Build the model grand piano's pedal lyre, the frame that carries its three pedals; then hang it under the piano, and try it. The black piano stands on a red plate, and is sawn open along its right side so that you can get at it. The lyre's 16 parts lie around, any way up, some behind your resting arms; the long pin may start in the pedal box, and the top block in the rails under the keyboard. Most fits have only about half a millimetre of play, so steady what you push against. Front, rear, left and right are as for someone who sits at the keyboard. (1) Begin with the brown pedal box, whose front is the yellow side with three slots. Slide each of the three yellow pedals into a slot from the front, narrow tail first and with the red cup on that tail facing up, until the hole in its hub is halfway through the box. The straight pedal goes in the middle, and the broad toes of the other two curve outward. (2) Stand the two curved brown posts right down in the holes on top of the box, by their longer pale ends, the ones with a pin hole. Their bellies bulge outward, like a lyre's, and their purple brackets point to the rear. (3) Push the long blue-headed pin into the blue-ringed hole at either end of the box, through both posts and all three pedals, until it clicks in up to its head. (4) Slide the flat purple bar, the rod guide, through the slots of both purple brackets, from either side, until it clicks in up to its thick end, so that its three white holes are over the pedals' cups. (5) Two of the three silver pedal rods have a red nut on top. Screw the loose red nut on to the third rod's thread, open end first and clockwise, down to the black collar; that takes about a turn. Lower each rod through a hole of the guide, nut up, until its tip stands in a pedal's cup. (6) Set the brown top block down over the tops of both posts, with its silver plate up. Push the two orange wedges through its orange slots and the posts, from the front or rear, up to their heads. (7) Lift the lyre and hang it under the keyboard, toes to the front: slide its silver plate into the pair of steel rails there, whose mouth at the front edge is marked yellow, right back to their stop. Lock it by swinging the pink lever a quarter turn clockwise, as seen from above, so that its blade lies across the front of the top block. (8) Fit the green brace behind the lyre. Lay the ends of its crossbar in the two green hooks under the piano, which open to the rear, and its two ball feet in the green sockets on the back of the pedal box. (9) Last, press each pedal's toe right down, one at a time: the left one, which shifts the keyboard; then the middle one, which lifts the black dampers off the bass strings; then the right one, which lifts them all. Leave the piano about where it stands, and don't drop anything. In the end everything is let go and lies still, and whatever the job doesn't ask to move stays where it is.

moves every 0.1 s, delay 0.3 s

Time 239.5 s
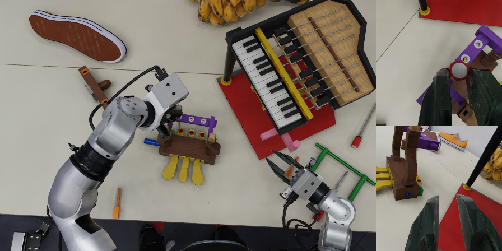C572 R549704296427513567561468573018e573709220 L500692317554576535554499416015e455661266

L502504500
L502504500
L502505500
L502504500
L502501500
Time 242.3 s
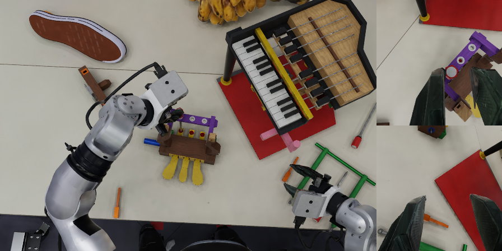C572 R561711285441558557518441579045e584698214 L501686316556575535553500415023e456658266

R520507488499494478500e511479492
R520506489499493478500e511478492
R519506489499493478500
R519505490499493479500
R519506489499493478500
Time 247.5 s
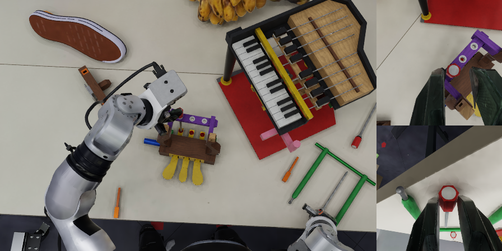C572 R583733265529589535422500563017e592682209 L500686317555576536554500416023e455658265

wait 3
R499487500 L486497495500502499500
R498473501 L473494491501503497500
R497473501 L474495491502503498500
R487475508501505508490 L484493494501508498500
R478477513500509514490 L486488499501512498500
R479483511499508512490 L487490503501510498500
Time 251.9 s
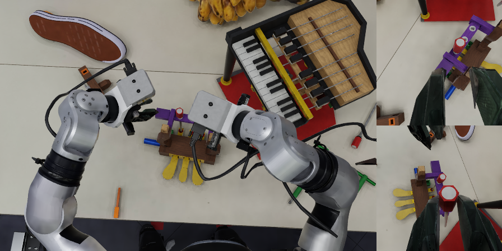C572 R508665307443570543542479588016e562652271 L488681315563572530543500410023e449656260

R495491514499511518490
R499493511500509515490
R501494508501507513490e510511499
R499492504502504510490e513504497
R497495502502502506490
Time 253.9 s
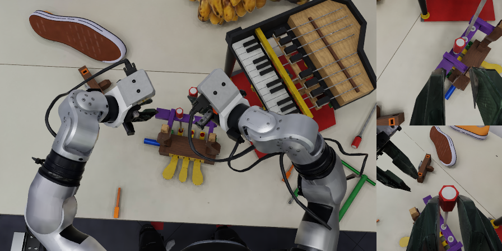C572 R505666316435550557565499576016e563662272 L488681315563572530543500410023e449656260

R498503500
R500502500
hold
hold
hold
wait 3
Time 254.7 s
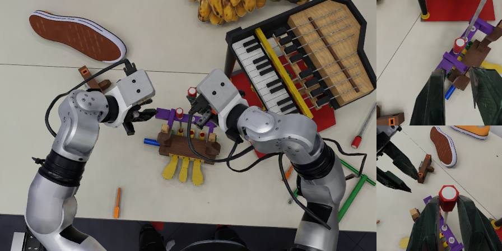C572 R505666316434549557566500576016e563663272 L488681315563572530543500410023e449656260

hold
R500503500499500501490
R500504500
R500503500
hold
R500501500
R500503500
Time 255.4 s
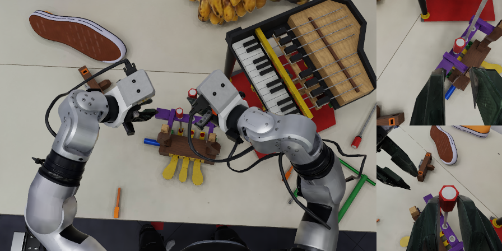C572 R505668316434550556566501576016e563664272 L488681315563572530543500410023e449656260

R500505500
R500506500
R500507500
R500504500
hold
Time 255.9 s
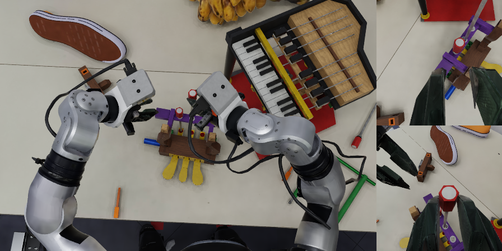C572 R505669316434549557566501575016e564665272 L488681315563572530543500410023e449656260

hold
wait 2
R500512500
R500523500
R499529500
R498528500
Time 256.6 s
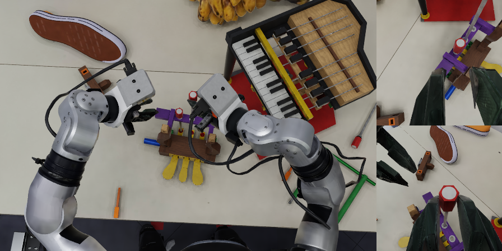C572 R505671316434549557566501575016e565667272 L488681315563572530543500410023e449656260

R498528500
R498526500
R498516500
R498513500
R498513500
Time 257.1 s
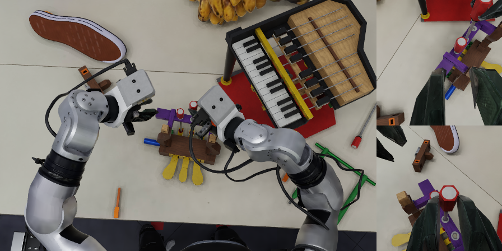C572 R506685316434550556566502575016e567676270 L488681315563572530543500410023e449656260

R498514500
R498511500
R498506500
R499505500
R499505500
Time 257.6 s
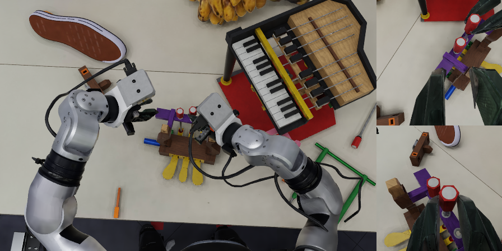C572 R506692316434550557566501575016e568681268 L488681315563572530543500410023e449656260

R499505500
R499505500
R499506500
R499505499
R500506499
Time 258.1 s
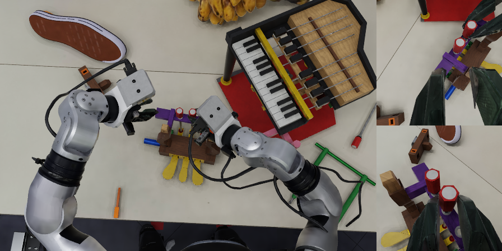C572 R505695316434550557566501575016e568683267 L488681315563572530543500410023e449656260

R500506498
R501506498
R501506498
R501506498
R501506499
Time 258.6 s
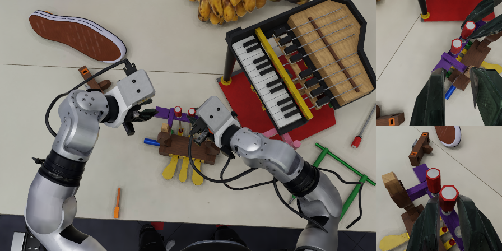C572 R505695317433547557565501576016e568683267 L488681315563572530543500410023e449656260

R501506499
R501506499
R501505499
R501505499
R501505499
R501505498
R501506499
R501505499
R501505499
R502499499498501497490
R502492499497501497490
R501492499497501498490
R500491501
R499492501
R499492501
R499492502
R499492502
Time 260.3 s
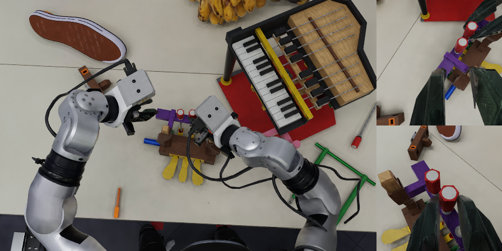C572 R506695316436553556566500575016e567682268 L488681315563572530543500410023e449656260

R499493502
R499495501
R500497501
R500498501
hold
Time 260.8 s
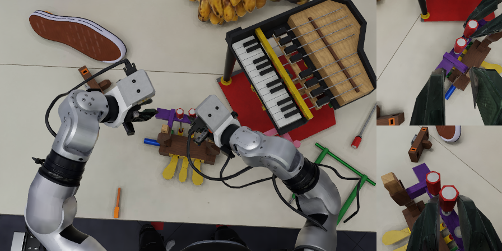C572 R505694316436552556566501575016e567682268 L488681315563572530543500410023e449656260

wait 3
R500500500501500500490
R499501500502499501490
R499504499
R499507499
R499509499
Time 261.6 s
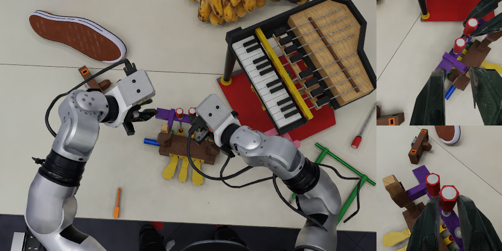C572 R505693316435550557566501575016e568682268 L488681315563572530543500410023e449656260

R499509499
R499507499
R499503499
R500503498
R500505498
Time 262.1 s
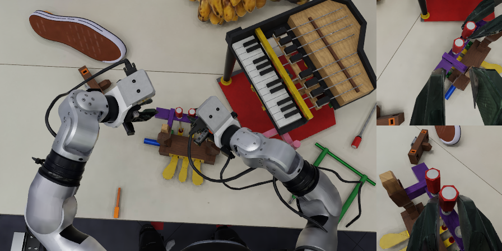C572 R505695317434549558566500575016e568683267 L488681315563572530543500410023e449656260

R500507498
R500507498
R500506498
R501507498
R501507498
R501507498
R501507498
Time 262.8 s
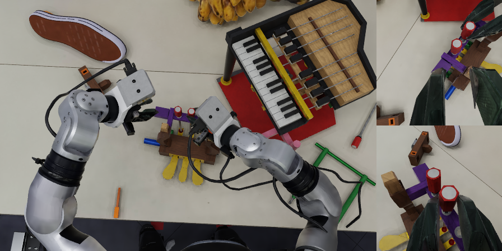C572 R505695317434548558566500575016e568683267 L488681315563572530543500410023e449656260

R501506498
R501506498
R501506498
R501506498
R501506498
R501506498
R501506498
R501506498
R501506498
R501506498
R501506498
R501499498498500498490
R502492499497500497490
R502493499497500498490
R500491500
R499493501
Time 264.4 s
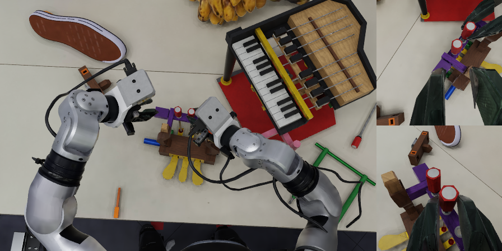C572 R505695316435550557565499576016e568683267 L488681315563572530543500410023e449656260

R499493501
R499493501
R499493501
R499495501
R499497501
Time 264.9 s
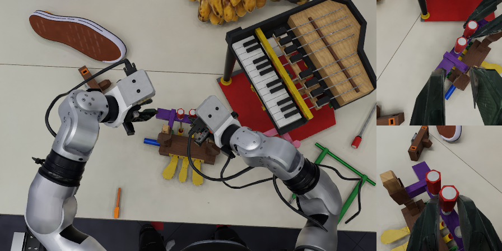C572 R506695316436552556565500576016e568682268 L488681315563572530543500410023e449656260

R500498501
R500498501
hold
hold
hold
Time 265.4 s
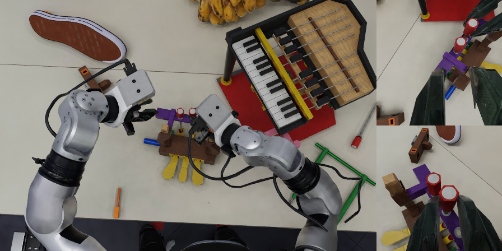C572 R505693316435551556566500575016e568681268 L488681315563572530543500410023e449656260

R500500500
R499501499501499501490
R499504499
R498507499
R499510499
R499510499
R499507498
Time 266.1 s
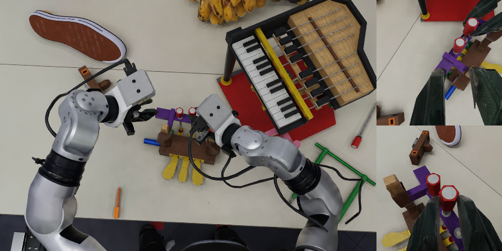C572 R505693316434550556565501576016e568682268 L488681315563572530543500410023e449656260

R499503498
R499503498
R499505498
R499507498
R499506498
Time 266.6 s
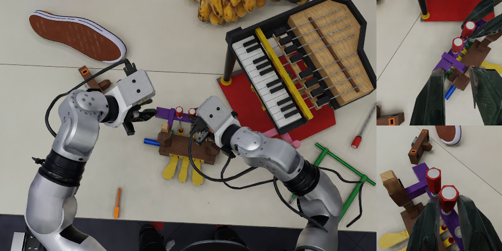C572 R505695317434549557565500576016e568683267 L488681315563572530543500410023e449656260

R500506498
R500507498
R500507497
R500507498
R500507498
R501506498
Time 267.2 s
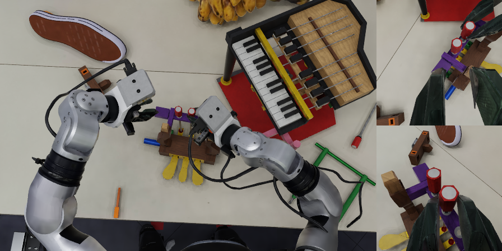C572 R505695317433548557565500576016e568683267 L488681315563572530543500410023e449656260

R501506498
R501506498
R501506498
R501506498
R501506498
R501506498
R501506498
R501506498
R501506498
R501506498
R502499498498501498490
R502492498498501498490
R502493499498501498490
R500492500
R499492501
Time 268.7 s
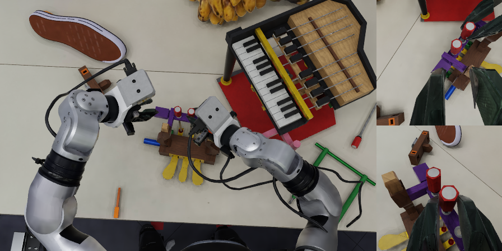C572 R505695316435551557565499576016e568683267 L488681315563572530543500410023e449656260

R499492501
R499492502
R499492502
R499494502
R500496501
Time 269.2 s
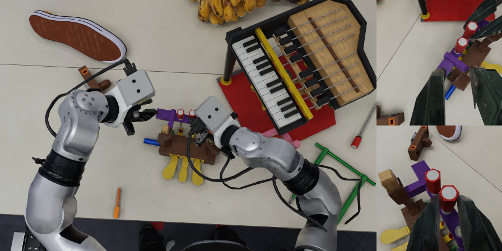C572 R506695316436552556566499575016e568682268 L488681315563572530543500410023e449656260

R500498501
hold
hold
hold
hold
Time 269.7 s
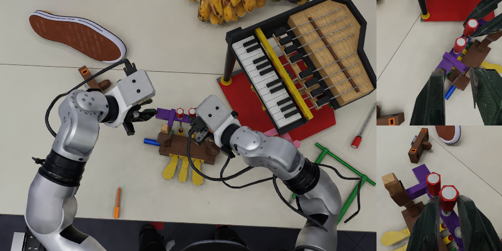C572 R505694316435551557566500575016e568682268 L488681315563572530543500410023e449656260

R500500500501500501490
R499501500
R499504499
R499507499
R499510498
R499511499
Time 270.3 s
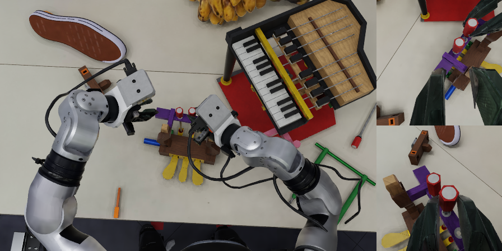C572 R505693316435550557566500575016e568682268 L488681315563572530543500410023e449656260

R499506498
R499502498
R500505498
R500507498
R499507498
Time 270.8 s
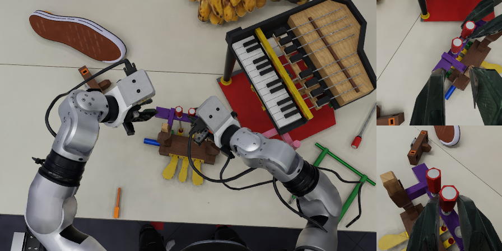C572 R505695317434549558566500575016e568683267 L488681315563572530543500410023e449656260

R500507498
R500507498
R500507497
R500507497
R500507497
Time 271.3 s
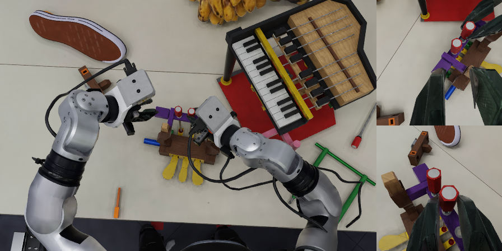C572 R505695317434548558566500575016e568683267 L488681315563572530543500410023e449656260

R501507498
R501506498
R501506498
R501506498
R501506498
R501506498
R501506498
R501506498
R501506498
R501506498
R501506498
R502499499
R502492499498501498490
R502493499
R501492500
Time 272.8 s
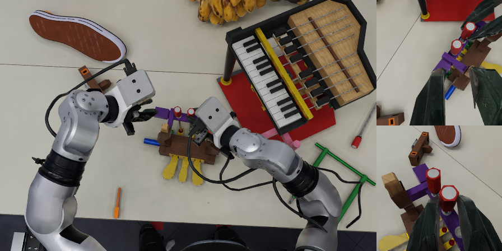C572 R505695317434548558566499575017e568683267 L488681315563572530543500410023e449656260

R499492501
R499492502
R499492502
R499492502
R499493502
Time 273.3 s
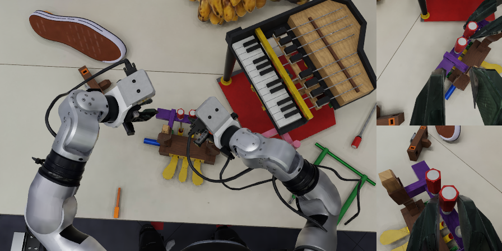C572 R506695316436552557566499575017e568682268 L488681315563572530543500410023e449656260

R500495501
R500497501
R500498500
R500499500
hold
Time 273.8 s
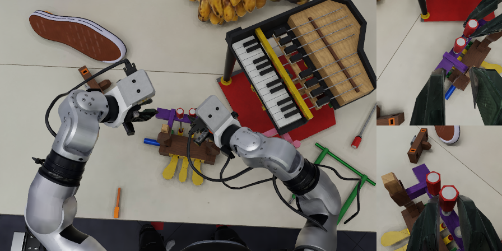C572 R506694316436551557566500575017e568682268 L488681315563572530543500410023e449656260

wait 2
R499500500
R498501500501499501490
R498504500
R499508499
R501511500
R500511500
R500506500
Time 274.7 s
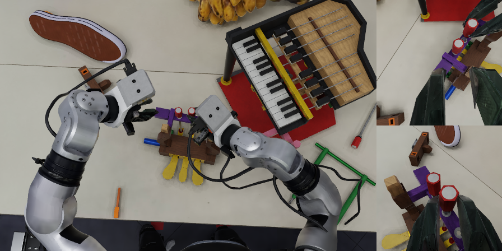C572 R505694316434549558566500575017e568682267 L488681315563572530543500410023e449656260

R501503499
R501506499
R501508498
R501508499
R501508499
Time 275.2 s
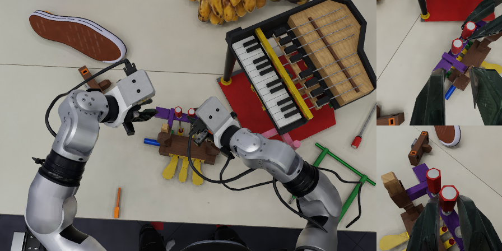C572 R505695316434548558566500575017e568683267 L488681315563572530543500410023e449656260

R501508499
R501508499
R501508499
R501508499
R501507498
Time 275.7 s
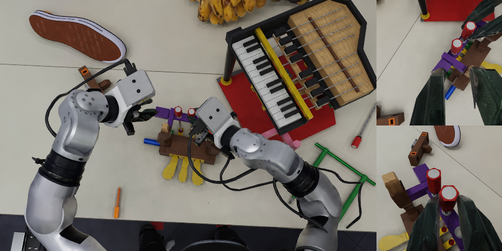C572 R505695317434547558566500575017e568683267 L488681315563572530543500410023e449656260

R501507498
R501507498
R501507498
R501507498
R501507498
R501507498
R501507498
R501508498
R501507498
R501507498
R502502498497500498490
R502495499497500497490
R502496499497508498490
R501494501499517500490
R499495499500521502490
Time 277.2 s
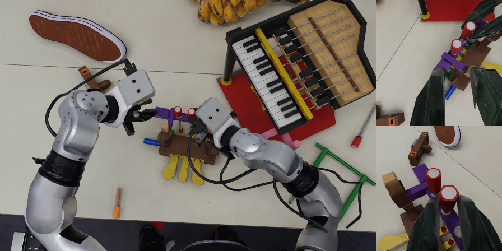C572 R505695316435550557566499576017e567684267 L488681315563572530543500410023e449656260

R502495500500523501490
R503496500500523501490
R502496500500523501490
R502497501500523501490
R502498500500523500490
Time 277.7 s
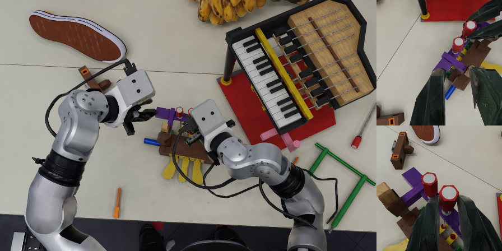C572 R505694317453551572583499555017e561687268 L488681315563572530543500410023e449656260

R502500500500523500490
R502500501500523500490
R502499501501516499490
R502498501501508499490
Re495502499
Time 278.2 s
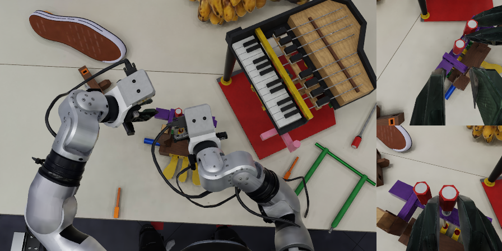C572 R506694317482551584598501520017e550691267 L488681315563572530543500410023e449656260

Re495502498
Re494503498
Re494503498
Re494503497
Re495504497
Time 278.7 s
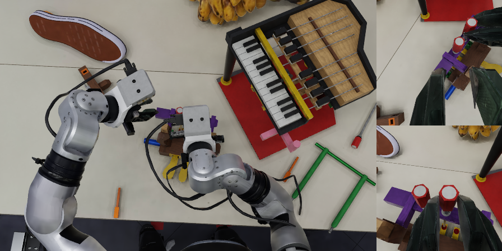C572 R506694317488550586599500513017e547691267 L488681315563572530543500410023e449656260

Re495504497
Re495504497
R500503500
R500506500
R500507500500500501490
R501508500501499501490
R500508499
R500504499
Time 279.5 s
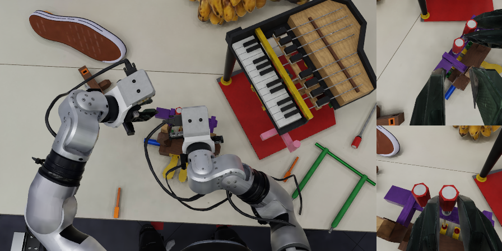C572 R506694317488550586599500513017e547691267 L488681315563572530543500410023e449656260

hold
hold
hold
hold
hold
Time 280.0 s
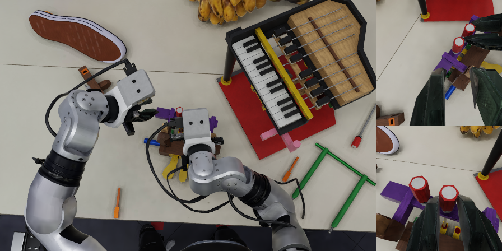C572 R506697317487550586599501514017e549693266 L488681315563572530543500410023e449656260

hold
R500500500501500499514
R500500500501500499508
R500500500500500500505
hold
hold
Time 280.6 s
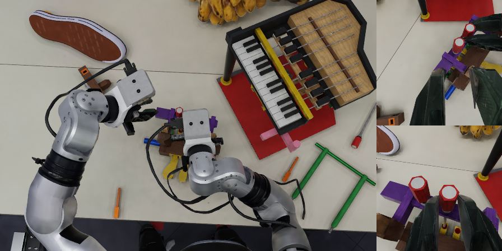C572 R506697317487549586599500514022e549693266 L488681315563572530543500410023e449656260

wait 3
R500490501
R501479502
R501472502
R501473502e519451521
R497488497501496496500
R491501493505490494500
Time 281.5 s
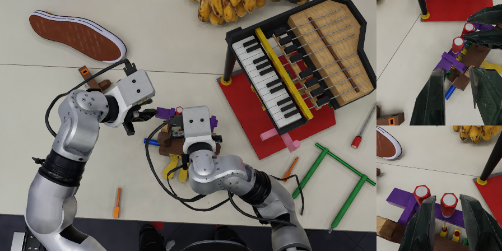C572 R506691317487547587599501515025e549690268 L488681315563572530543500410023e449656260

R492502493511486491500
R494497495515485490500
R495496495515485490500
R495496494515485491500
R496497493514485491521
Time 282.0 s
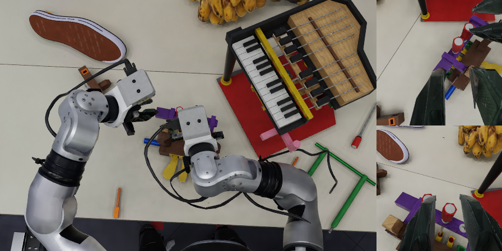C572 R504686316478540589595489528025e557679272 L488681315563572530543500410023e449656260

R496497491514484492521
R498497491514484492512
R499497490514483492500
R499497489514483492500
R500498488514483492500e522501489
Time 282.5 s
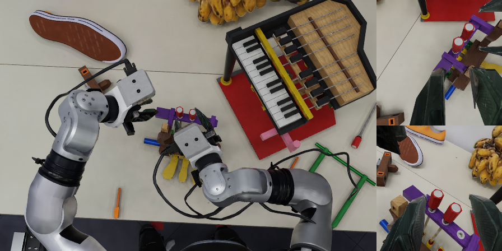C572 R503686312462528588584471545044e563680270 L488681315563572530543500410023e449656260

R501499487513482493500e523501487
R502498487513482493500
R505497487513482493500
R503498484513481493500
R506500483512481493500
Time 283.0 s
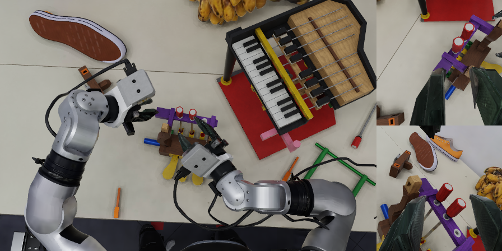C572 R504687307442519579565452559045e574679265 L488681315563572530543500410023e449656260

R507501482512481493500
R510503482511481493500
R511504480511480492500
R516506482510480491500
R519508481510480490500
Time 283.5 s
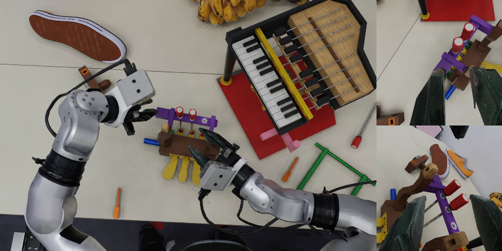C572 R508689299423516561538435565045e586674255 L488681315563572530543500410023e449656260

R524511480509481489500
R527513480509482489500
R531514482508484488500
R534516484507485487500
R529513488505489490500
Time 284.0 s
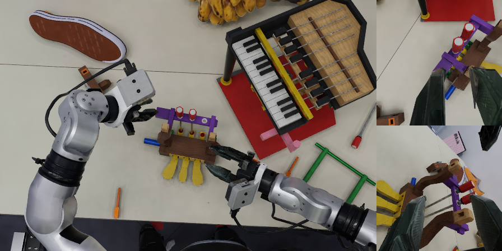C572 R516693291412522542511424563045e592668246 L488681315563572530543500410023e449656260

R530514491504492490500
R535515493504494489500
R539517494504495487500
R540517495504496487500
R542517497504498486500
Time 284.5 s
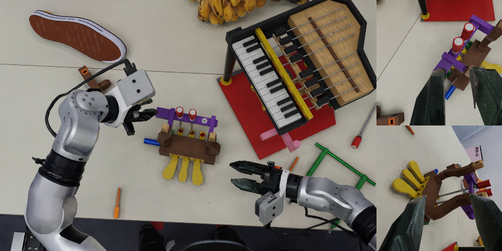C572 R528699284409533526486418556045e594664240 L488681315563572530543500410023e449656260

R544517499504499486500
R531511501503500491500
R531511503503501490500
R536512505504503488500
R543514506505504486500
